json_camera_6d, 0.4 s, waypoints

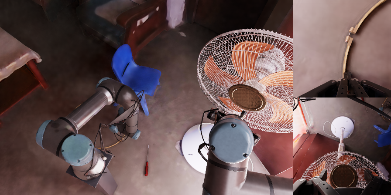R 271 80 664, 39 0 92, -79 -51 34, 88. L -170 269 1800, 0 55 84, -97 -22 14, 3. Camera 1676, 0 -54 -84
{"right": {"position": [0.271, 0.080, 0.664], "rotation": [-0.470, 0.860, 0.199, -0.792, -0.511, 0.335], "gripper": 0.088}, "left": {"position": [-0.170, 0.269, 1.800], "rotation": [-0.262, 0.808, -0.529, -0.965, -0.221, 0.140], "gripper": 0.003}}

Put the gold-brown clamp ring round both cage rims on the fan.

{"right": {"position": [0.271, 0.080, 0.664], "rotation": [-0.470, 0.860, 0.199, -0.792, -0.510, 0.335], "gripper": 0.088}, "left": {"position": [-0.163, 0.269, 1.799], "rotation": [-0.262, 0.809, -0.527, -0.965, -0.221, 0.140], "gripper": 0.000}}
